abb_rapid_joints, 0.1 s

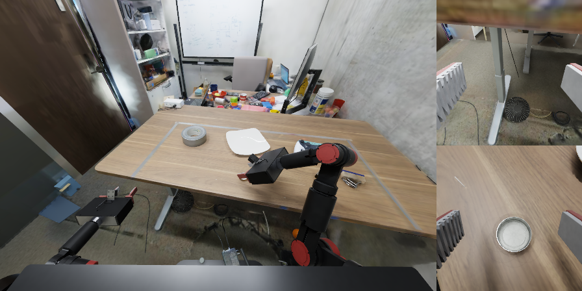R joints 133 -109 -82 -106 12 119 -39, 472 -108 62, 43 52 -74, 76 -65 -1, 70. L joints -50 -88 105 -141 27 34 -18, 441 409 -39, 94 0 -35, 0 -100 -1, 70. Torso joints 485. Base. Camera 104 0 514, 75 1 -66, 1 -100 -1
T_ROB_R: MoveAbsJ [133.4,-109.3,-82.0,-106.2,11.9,118.6,-38.5], vmax, fine, tool0;
T_ROB_R: g_MoveTo 70.0;
T_ROB_L: MoveAbsJ [-50.0,-88.3,104.5,-141.3,26.5,33.9,-18.4], vmax, fine, tool0;
T_ROB_L: g_MoveTo 70.0;
Set_torso [485.0];
Set_base [0.0,0.0,0.0];

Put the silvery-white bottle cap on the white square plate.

T_ROB_R: MoveAbsJ [134.1,-109.5,-81.8,-105.7,10.9,118.9,-39.3], vmax, fine, tool0;
Set_base [-0.1,-0.1,0.0];
